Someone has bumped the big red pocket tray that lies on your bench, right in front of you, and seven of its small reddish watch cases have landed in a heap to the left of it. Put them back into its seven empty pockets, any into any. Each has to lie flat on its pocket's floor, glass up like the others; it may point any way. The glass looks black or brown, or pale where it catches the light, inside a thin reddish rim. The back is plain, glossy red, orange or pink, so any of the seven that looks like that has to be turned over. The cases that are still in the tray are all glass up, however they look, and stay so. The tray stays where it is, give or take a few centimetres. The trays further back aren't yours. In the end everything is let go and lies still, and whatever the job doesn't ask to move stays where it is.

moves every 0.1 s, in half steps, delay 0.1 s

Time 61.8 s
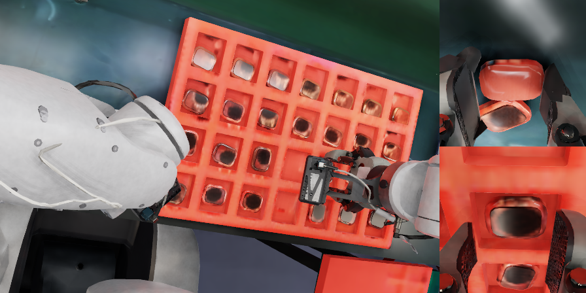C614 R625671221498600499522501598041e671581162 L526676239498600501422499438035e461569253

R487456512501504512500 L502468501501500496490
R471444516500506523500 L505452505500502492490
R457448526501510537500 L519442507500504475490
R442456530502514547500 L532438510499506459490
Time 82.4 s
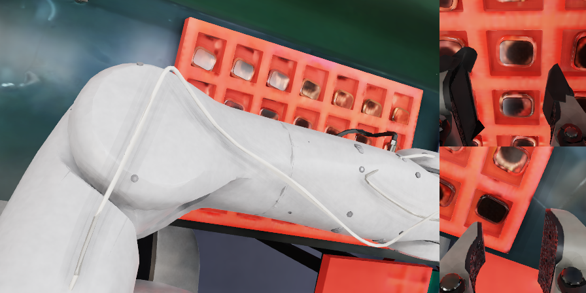C614 R660642208497594534599498514034e663537122 L616650223531595496477503403040e519585243

L514466498497500488500e492482517
L509478502500500492500
L502490501
L501496502
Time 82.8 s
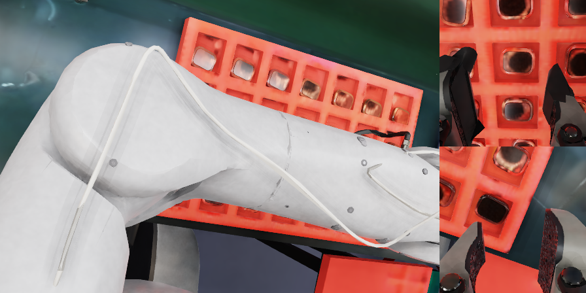C614 R660642208497594534599498514034e663537122 L617646223535593495477503403040e517583245

L502496501
hold
hold
hold
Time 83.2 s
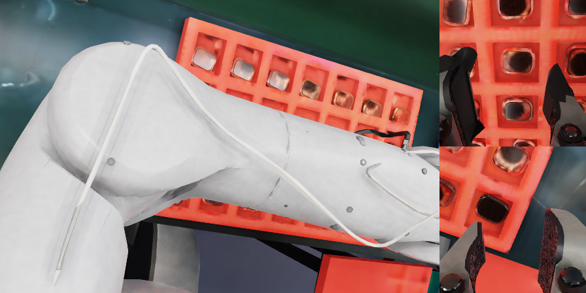C614 R660642208497594534599498514034e663537122 L617646223535593495477504403040e517583245

hold
hold
hold
hold
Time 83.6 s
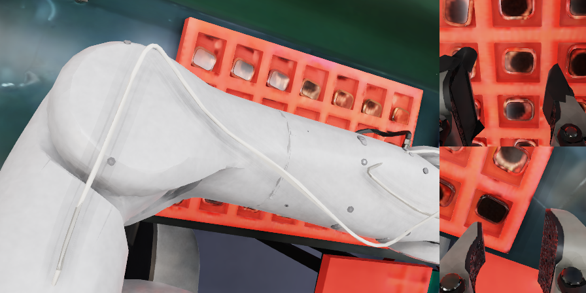C614 R660642208497594534599498514034e663537122 L618646224535593495477504403040e517583245

hold
hold
hold
hold
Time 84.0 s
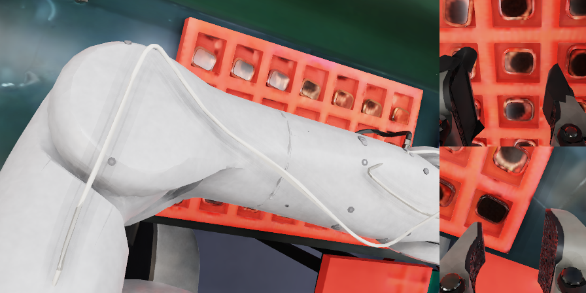C614 R660642208497594534599498514034e663537122 L618646223536593495477504403040e517583245

done
